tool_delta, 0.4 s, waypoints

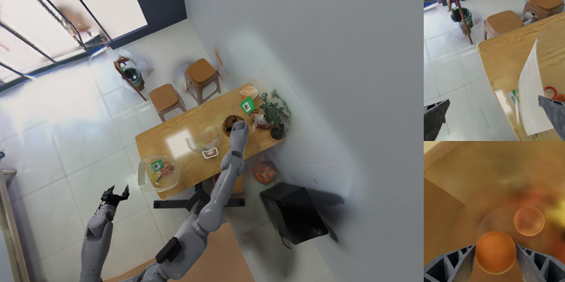R 173 1333 343, -8 96 27, 97 1 24, 32. L -559 1067 -100, -7 73 68, 100 3 7, 81. Camera 1402, 0 98 17, 100 0 0

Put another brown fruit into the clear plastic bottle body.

R515463408506483448468 L500500500500500500501
